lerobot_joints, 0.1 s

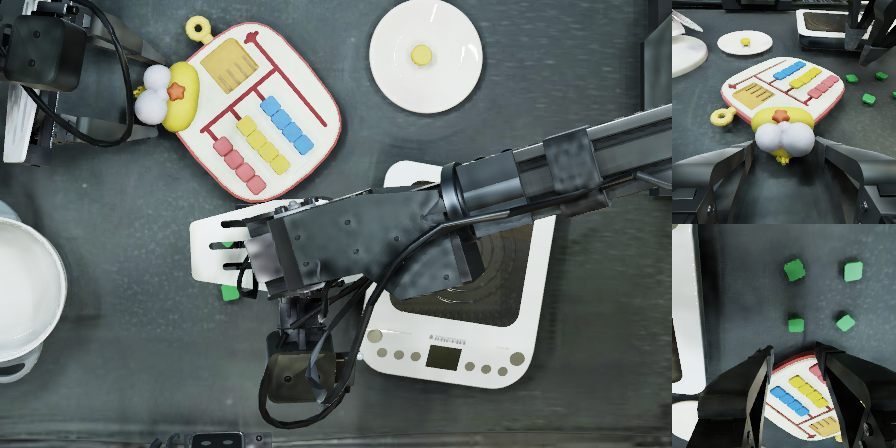R joints 17 22 6 0 62 -74, -123 -59 48, 1 -1 -100, -3 100 -1, 31. L joints 5 19 58 16 -49 -7, -10 58 18, -14 -87 -47, -99 14 5, 51. Camera -114 -1 884, 0 -11 -99, 0 -99 11
{"right_j1.pos": 16.8, "right_j2.pos": 21.9, "right_j3.pos": 5.5, "right_j4.pos": -0.4, "right_j5.pos": 62.0, "right_j6.pos": -74.0, "right_grip.pos": 49, "left_j1.pos": 5.2, "left_j2.pos": 19.3, "left_j3.pos": 57.6, "left_j4.pos": 15.9, "left_j5.pos": -49.4, "left_j6.pos": -6.8, "left_grip.pos": 81}

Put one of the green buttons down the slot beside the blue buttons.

{"right_j1.pos": 17.0, "right_j2.pos": 23.7, "right_j3.pos": 5.6, "right_j4.pos": -0.1, "right_j5.pos": 59.8, "right_j6.pos": -73.6, "right_grip.pos": 50, "left_j1.pos": 5.2, "left_j2.pos": 19.3, "left_j3.pos": 57.6, "left_j4.pos": 15.9, "left_j5.pos": -49.4, "left_j6.pos": -6.8, "left_grip.pos": 23}
